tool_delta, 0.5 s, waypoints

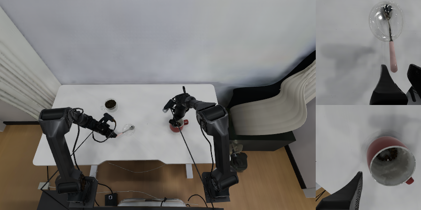R 136 938 463, 1 100 -3, 58 2 81, 100. L -262 981 384, 47 88 2, 70 -36 -62, 34. Camera 1059, 1 86 52, 100 -1 0

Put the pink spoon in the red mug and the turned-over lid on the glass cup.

R502502539500500500500 L503500538500499502499
